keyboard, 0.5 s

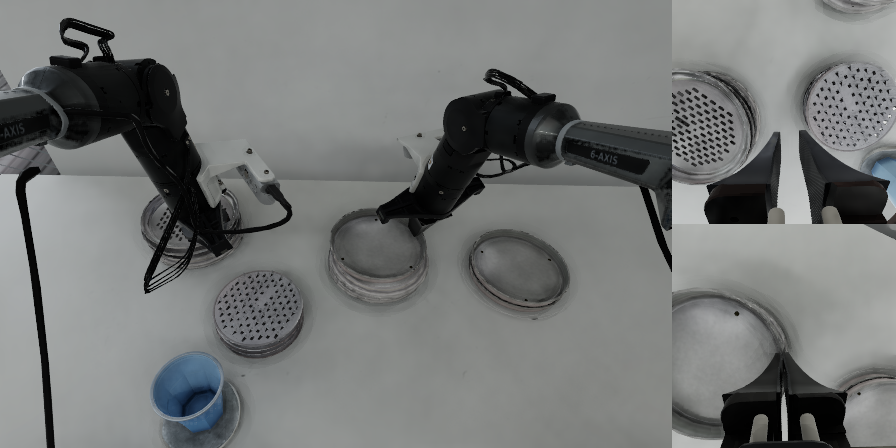R 138 433 428, -11 97 23, 91 0 42, 2. L -152 397 359, 13 99 9, 55 0 -83, 16. Camera 496, 2 71 70, 100 -3 0

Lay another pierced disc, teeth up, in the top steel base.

R> z64
